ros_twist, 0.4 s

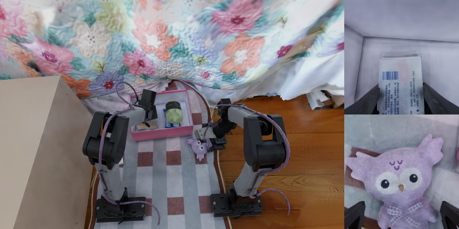R 261 -146 40, -12 44 -89, 97 25 -1, 81. L 431 141 44, 52 10 -85, 17 -99 -2, 41. Camera -80 8 890, 51 0 -86, -4 -100 -2

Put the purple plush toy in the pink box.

right_twist: {linear: {x: -0.002, y: 0.006, z: -0.027}, angular: {x: 0.00, y: 0.00, z: 0.00}}
right_gripper: {position: 0.082}
left_twist: {linear: {x: 0.001, y: 0.004, z: -0.028}, angular: {x: 0.01, y: 0.01, z: -0.01}}
left_gripper: {position: 0.000}
